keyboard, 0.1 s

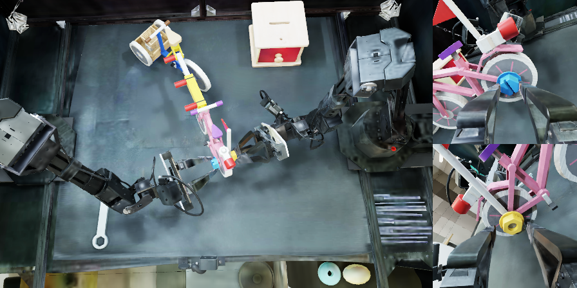R 45 819 230, -93 0 -37, -24 75 61, 40. L -21 814 204, 92 5 40, 35 39 -85, 23. Camera 914, -1 95 30, 100 1 0

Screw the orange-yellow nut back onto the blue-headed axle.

R> d2 w1 L> x23
